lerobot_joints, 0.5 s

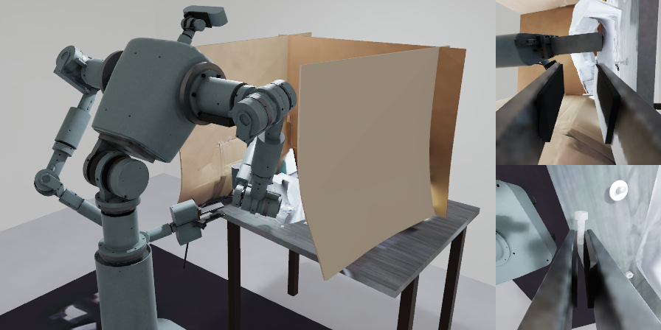R joints -38 111 65 -90 -14 110 -42, 382 -26 65, 0 -1 -100, 92 -40 0, 5. L joints -89 -98 131 -81 1 -51 126, 284 46 72, 90 -41 18, 20 2 -98, 27. Camera -983 -1142 878, 72 60 -34, 64 -77 0
{"right_j1.pos": -37.8, "right_j2.pos": 110.9, "right_j3.pos": 64.6, "right_j4.pos": -90.1, "right_j5.pos": -14.2, "right_j6.pos": 110.5, "right_j7.pos": -41.6, "right_grip.pos": 5, "left_j1.pos": -88.6, "left_j2.pos": -97.8, "left_j3.pos": 131.1, "left_j4.pos": -80.5, "left_j5.pos": 0.9, "left_j6.pos": -51.0, "left_j7.pos": 126.3, "left_grip.pos": 30}

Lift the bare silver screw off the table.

{"right_j1.pos": -39.0, "right_j2.pos": 110.6, "right_j3.pos": 65.4, "right_j4.pos": -97.3, "right_j5.pos": -15.4, "right_j6.pos": 115.4, "right_j7.pos": -44.3, "right_grip.pos": 2, "left_j1.pos": -89.0, "left_j2.pos": -98.1, "left_j3.pos": 131.1, "left_j4.pos": -80.4, "left_j5.pos": 0.9, "left_j6.pos": -50.7, "left_j7.pos": 126.4, "left_grip.pos": 30}
